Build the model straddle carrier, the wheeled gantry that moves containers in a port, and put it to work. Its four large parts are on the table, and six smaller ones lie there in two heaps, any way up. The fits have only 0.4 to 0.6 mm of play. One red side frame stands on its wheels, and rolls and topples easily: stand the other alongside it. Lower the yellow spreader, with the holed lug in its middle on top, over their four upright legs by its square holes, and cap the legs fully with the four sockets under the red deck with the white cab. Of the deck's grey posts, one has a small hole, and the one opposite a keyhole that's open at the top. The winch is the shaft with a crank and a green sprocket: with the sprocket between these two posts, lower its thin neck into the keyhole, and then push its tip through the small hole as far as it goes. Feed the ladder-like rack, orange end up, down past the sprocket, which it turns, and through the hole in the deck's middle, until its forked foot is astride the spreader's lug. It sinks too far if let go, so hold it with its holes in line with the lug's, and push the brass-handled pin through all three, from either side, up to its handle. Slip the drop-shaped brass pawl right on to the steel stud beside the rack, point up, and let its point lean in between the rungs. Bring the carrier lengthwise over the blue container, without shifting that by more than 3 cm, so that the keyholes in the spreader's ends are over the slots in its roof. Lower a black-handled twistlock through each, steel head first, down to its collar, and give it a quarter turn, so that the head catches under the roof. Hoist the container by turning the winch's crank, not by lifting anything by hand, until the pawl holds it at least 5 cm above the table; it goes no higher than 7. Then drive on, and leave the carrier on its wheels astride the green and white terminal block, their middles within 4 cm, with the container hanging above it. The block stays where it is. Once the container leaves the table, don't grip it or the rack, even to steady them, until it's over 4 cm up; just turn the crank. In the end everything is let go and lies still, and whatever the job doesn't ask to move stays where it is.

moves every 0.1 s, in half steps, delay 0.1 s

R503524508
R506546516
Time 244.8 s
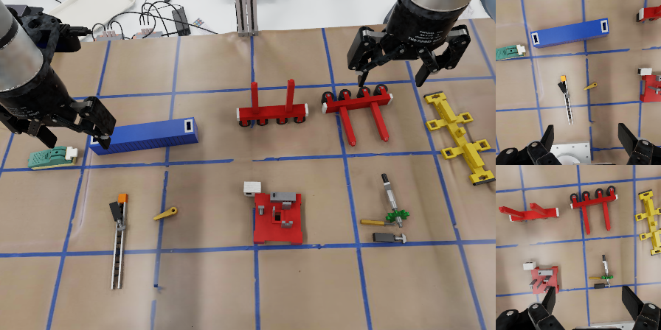C566 R551610332501600500600499494088 L425614309497600493600503495087

R511588534513496501460
R516622550527494504460
R518654564544490505460
R521676572557486507490
R523686577567484507460
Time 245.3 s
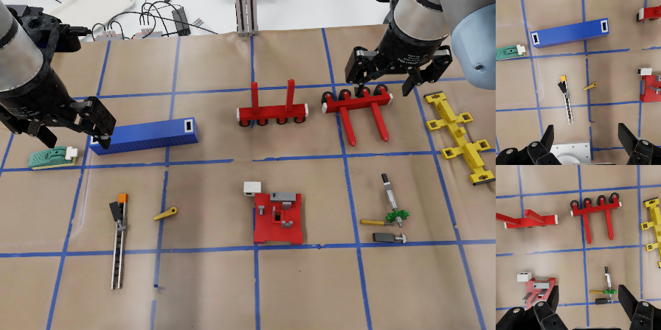C566 R553627339499599512600501497066 L425614309497600493600503495087

R523692577573484505466
R522694579575484505481
R522696579576484503484
R522698579577484501487
R522700581579484502500
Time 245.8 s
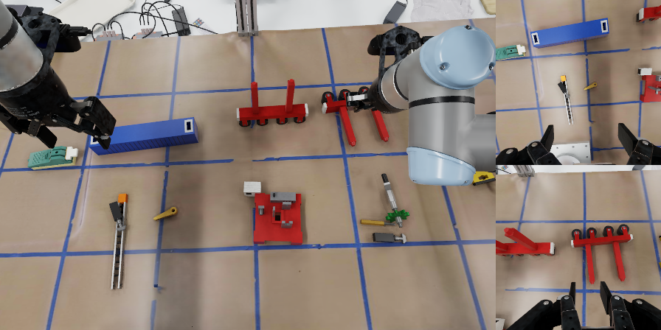C566 R556656352494588546600504506032 L425614309497600493600503495087

R519690577571486500500
R516682574566488500500
R510654562551490500500
R507628550536494499500
R503588532521496499500
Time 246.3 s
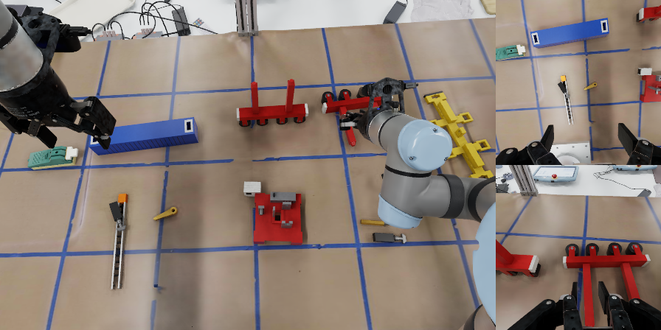C566 R558680363490570570599501512032 L425614309497600493600503495087

R502554519512498499500
R501528512
R501512507
R500506504
hold
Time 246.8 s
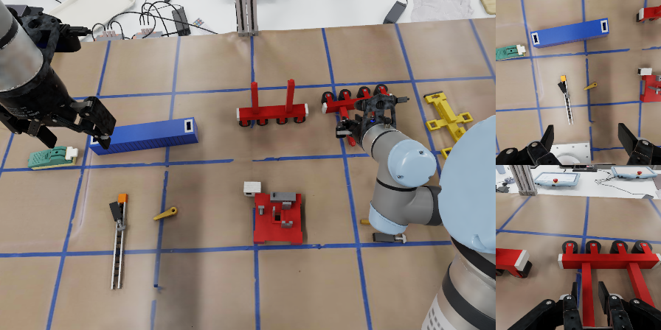C566 R558687366490567574599500513032 L425614309497600493600503495087

hold
hold
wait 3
R500510513
R499522526
R499534539
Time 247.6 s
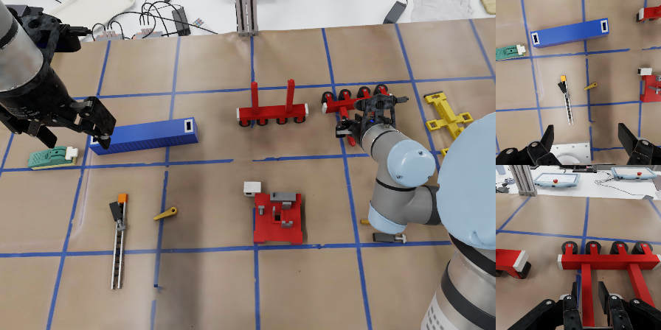C566 R558687367490567574599500513032 L425614309497600493600503495087

R498542546
R497540545
R496538540
R496534536
R495532533
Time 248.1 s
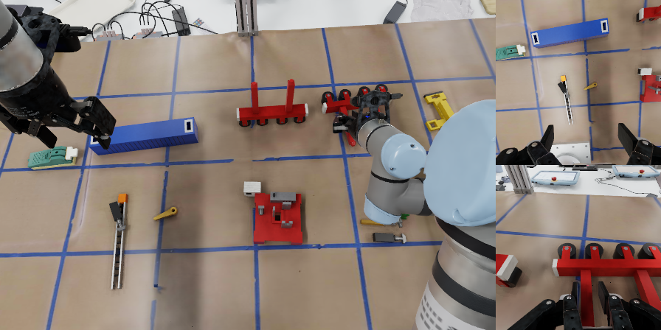C566 R558693373490567574599500513032 L425614309497600493600503495087

R498524523
R497518516
R498512508498502499468
R498508504498502499468
R499504502498502499468
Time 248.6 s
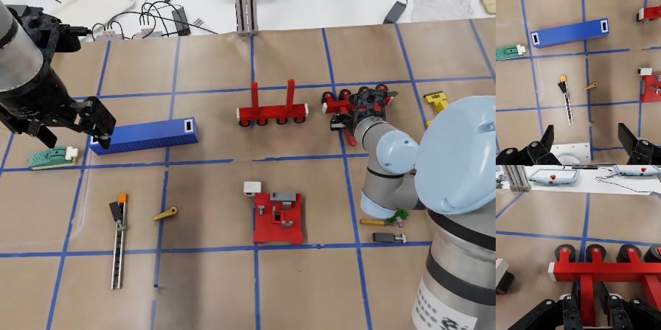C566 R557696376490567574599500513032 L425614309497600493600503495087

hold
R500502500500500500476
R500502500500500500483
R500502500500500500483
R500502500500500500483
R500488496
R500474491
R498444472500492491490
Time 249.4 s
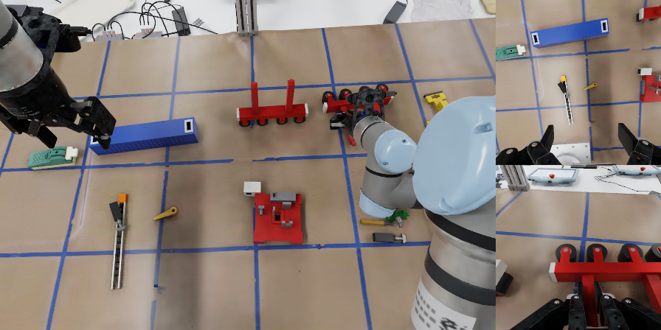C566 R557696376491567573599500512018 L425614309497600493600503495087

R494412455501484483490
R488380432504464462490
R478358415507448443490
R469356406507434428490
R462360402508426418490
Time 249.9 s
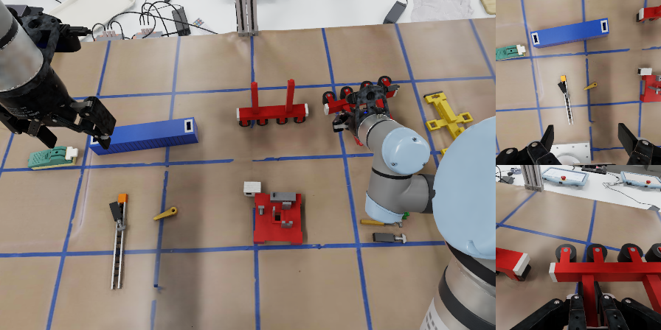C566 R556681368491568573595483528018 L425614309497600493600503495087

R454376405508420413490
R450388410507418410490
R445404419507416410490
R443414424507416410490
R442426431507416410490
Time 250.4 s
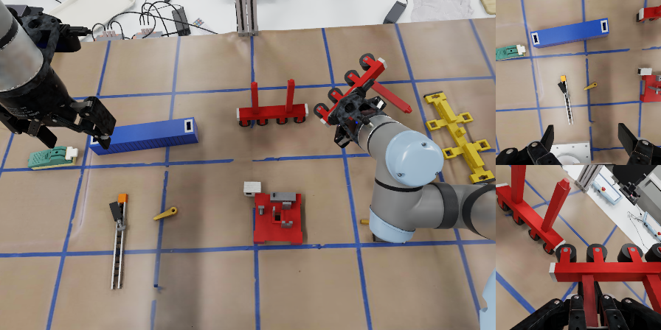C566 R548664354492570571559445560018 L425614309497600493600503495087

R439436436507414410490
R440446441507414410490
R439454447507414410490
R438464453504414411490
R438472458504414411490
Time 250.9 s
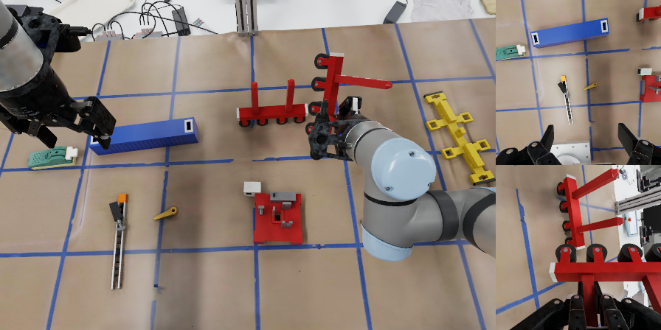C566 R539657345494571570498430571018 L425614309497600493600503495087

R437482464504412411490
R437488470506412412490
R438500477505412414490
R438510482505412414490
R440526492503410413490
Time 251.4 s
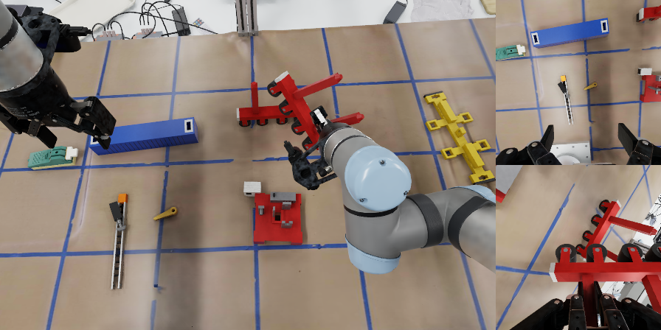C566 R530656340495572569438444555018 L425614309497600493600503495087

R440540501503410413490
R444560516502410415490
R447578528502410415490
R455594543502422426490
R463608555501432436490
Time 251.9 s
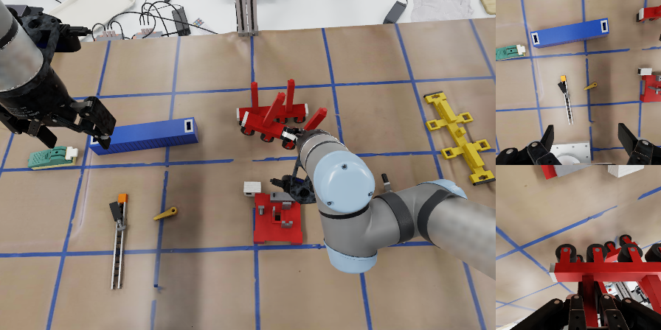C566 R522664342496574567403481516018 L425614309497600493600503495087

R474598554501452456490
R483584550502470472490
R490558535501484485490
R494534522502492492490
R497516512
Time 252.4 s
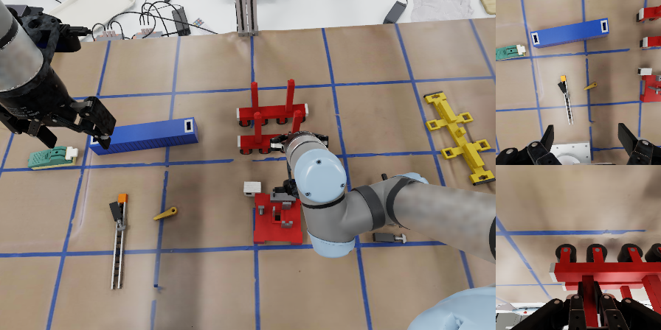C566 R519678349497575566400499496018 L425614309497600493600503495087

R499506506
R498500504
R498498504
R499496502
R499496502
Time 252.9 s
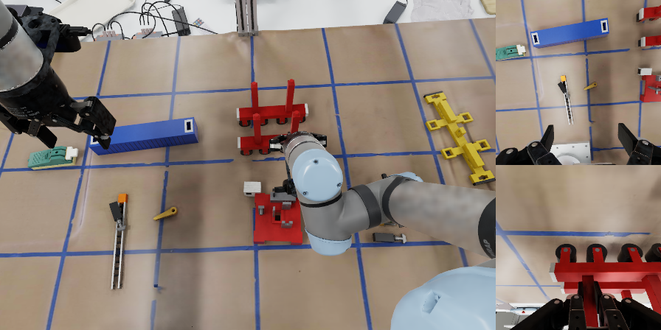C566 R518679349497575567400500496018 L425614309497600493600503495087

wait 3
R499508502
R498518504
R498522504
R499526502
R499520502
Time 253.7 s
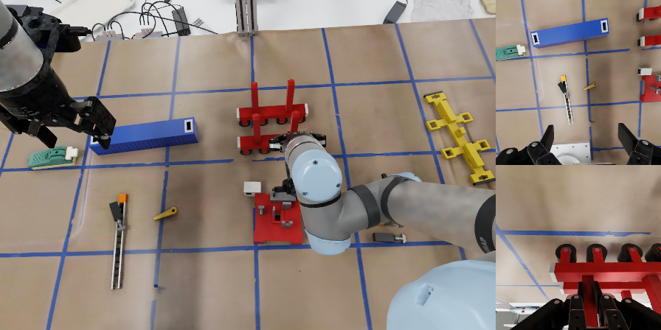C566 R518680350497574567400500496018 L425614309497600493600503495087

R500514500
R500510500499500502514
R501506498499500502514
R501504498499500502514
R503504499500500500514
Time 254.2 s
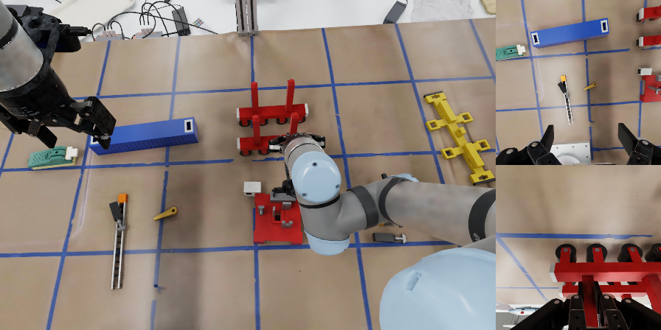C566 R518681350496574567400499495018 L425614309497600493600503495087

R502494490500500500513
R502486481
R502470468
R502454459
R501452456
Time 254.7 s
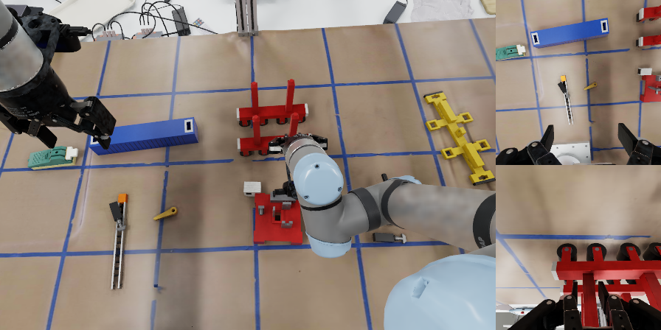C566 R518679348496574567400499495031 L425614309497600493600503495087

R502454459
R501466470
R501476478
R501486487
R501492494
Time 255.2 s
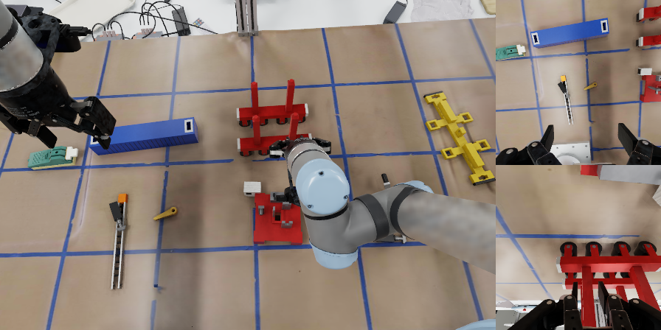C566 R519674343496574567400499495031 L425614309497600493600503495087

R500496496
hold
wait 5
R506494483497502501500
R512488466496506505500
R541480442487516514500
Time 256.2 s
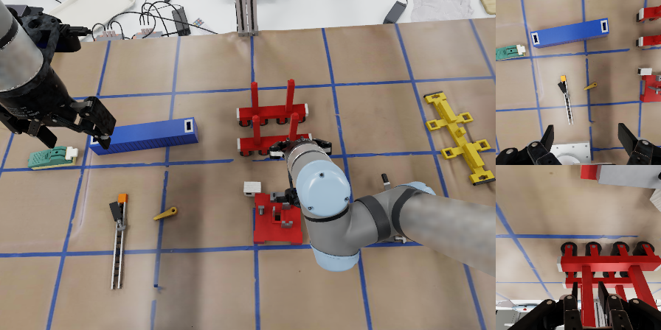C566 R519673341497574567400499496031 L425614309497600493600503495087

R570474422481528522500
R614474423472540531500
R651476428466550535500
R679482443463556536500
R697486458461560537500
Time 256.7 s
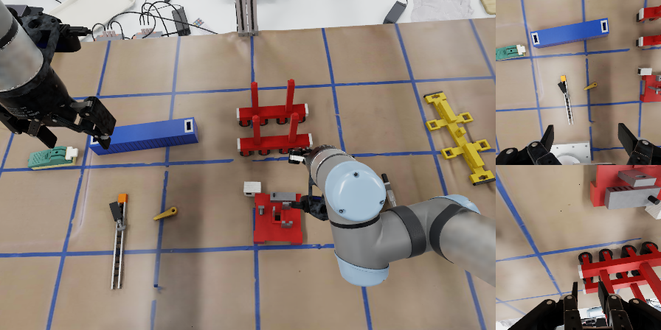C566 R534669331497582557402487515031 L425614309497600493600503495087

R707492474461560535500
R712496487462562533500
R715500499464562529500
R714502510463562527500
R715504522465562523500
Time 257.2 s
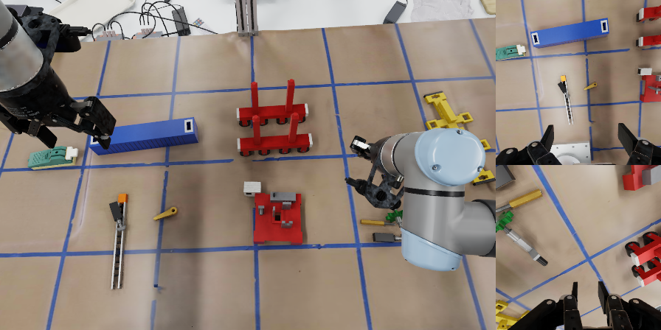C566 R565669329499592540415478548031 L425614309497600493600503495087

R714508528466562521500
R715512537465562519500
R711518544466564517500
R709524554465564514500
R707528562465566512500
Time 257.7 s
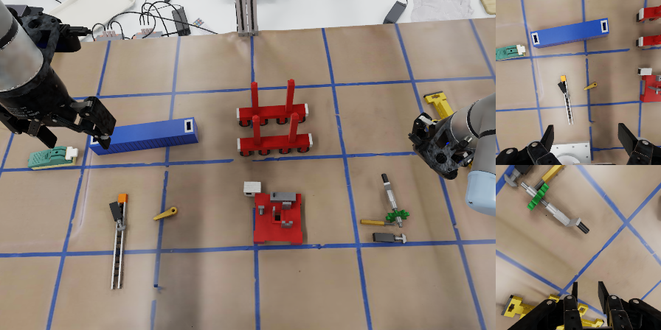C566 R597670334499597523438482576031 L425614309497600493600503495087

R699536576464566510500
R691544588465566508500
R661550594467560504500
R635556599471554502500
R593552588479538501500
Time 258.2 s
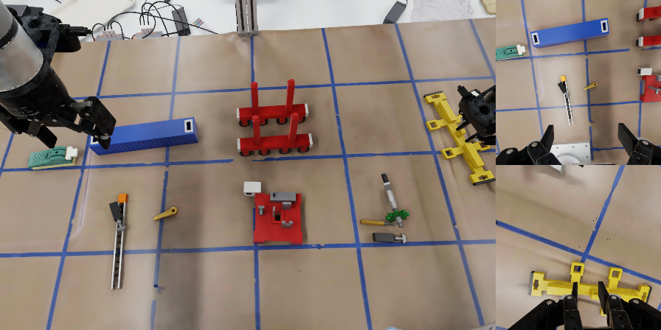C566 R624676347500600505467495594031 L425614309497600493600503495087

R561546577487526500500
R534534554494514499500
R520522534496508500500
R509514519
R505508509
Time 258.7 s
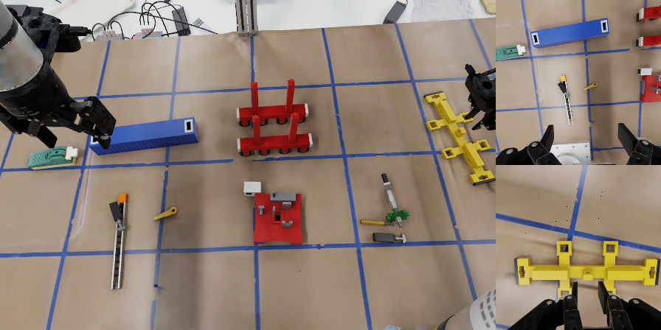C566 R632681356500600500477500597031 L425614309497600493600503495087

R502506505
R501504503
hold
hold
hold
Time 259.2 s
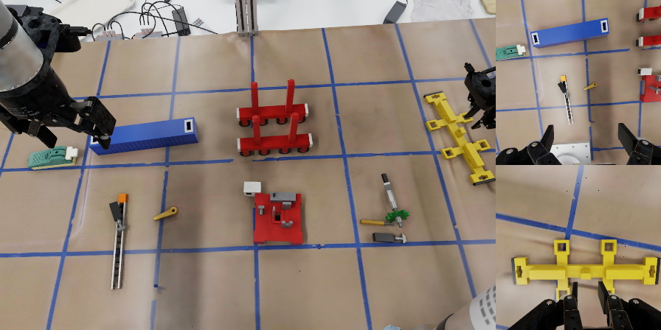C566 R632682356500600499478501598031 L425614309497600493600503495087

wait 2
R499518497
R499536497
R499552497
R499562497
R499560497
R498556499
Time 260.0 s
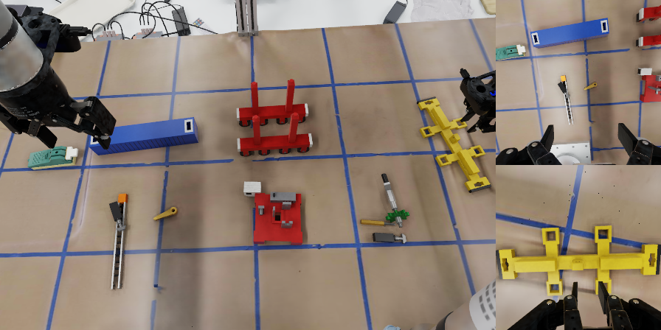C566 R632688356500600499478501598031 L425614309497600493600503495087

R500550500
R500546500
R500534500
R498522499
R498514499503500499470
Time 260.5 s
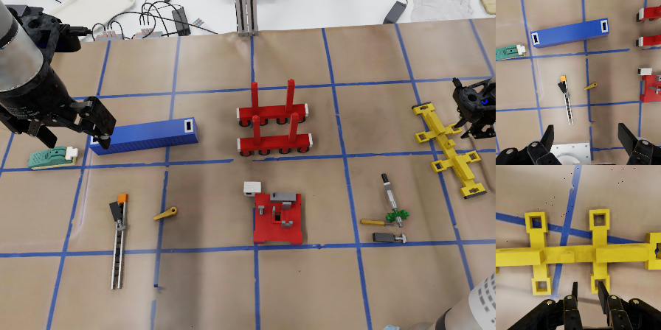C566 R632694356500600499478501598031 L425614309497600493600503495087

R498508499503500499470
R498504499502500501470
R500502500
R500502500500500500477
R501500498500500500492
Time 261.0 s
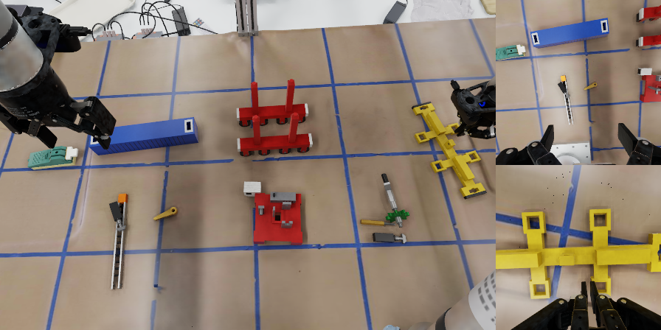C566 R632695356500600500478500598001 L425614309497600493600503495087

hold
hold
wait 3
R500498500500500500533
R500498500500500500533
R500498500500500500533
